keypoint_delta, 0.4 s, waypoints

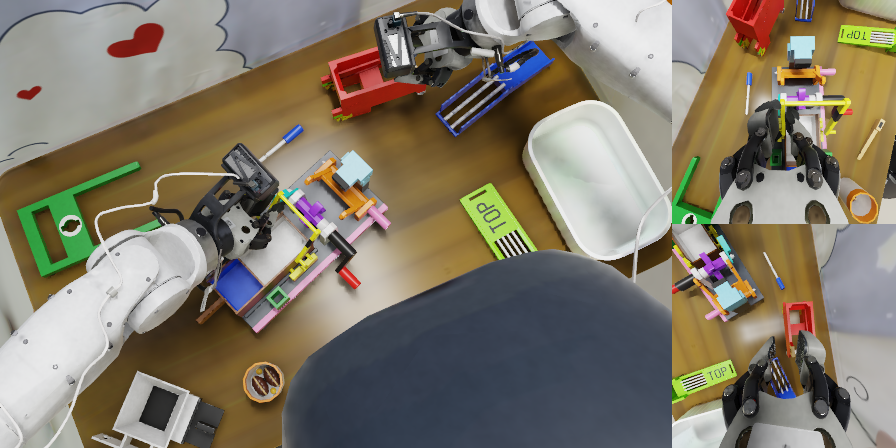R 88 822 406, -61 79 -1, -20 -14 97, 29. L -90 876 221, 55 64 53, 69 0 -72, 6. Camera 1030, 0 98 21, 100 0 0

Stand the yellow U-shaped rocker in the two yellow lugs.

R502585528500496492493496481 L499499501496501505504501496
